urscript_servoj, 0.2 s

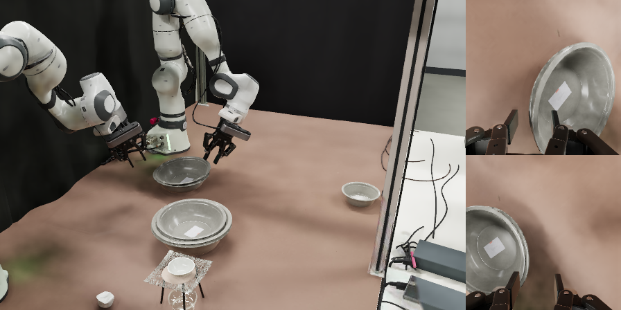R joints 66 14 15 -126 -34 154 149, 104 88 152, 22 27 -94, -62 -70 -35, 45. L joints 11 -2 -35 -152 -40 131 53, 295 302 98, -34 -37 -86, -61 -61 50, 44. Camera 984 -1109 860, -35 83 -43, 92 39 0
servoj([1.1556, 0.2440, 0.2681, -2.1985, -0.5852, 2.6791, 2.6008]) # right
rq_move(125) # right
servoj([0.1964, -0.0319, -0.6170, -2.6507, -0.7031, 2.2924, 0.9228]) # left
rq_move(126) # left

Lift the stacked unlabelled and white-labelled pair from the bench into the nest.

servoj([1.1879, 0.3073, 0.2551, -2.1159, -0.6123, 2.6244, 2.6567]) # right
rq_move(127) # right
servoj([0.1862, -0.1426, -0.6256, -2.6827, -0.6753, 2.2772, 0.8633]) # left
rq_move(128) # left
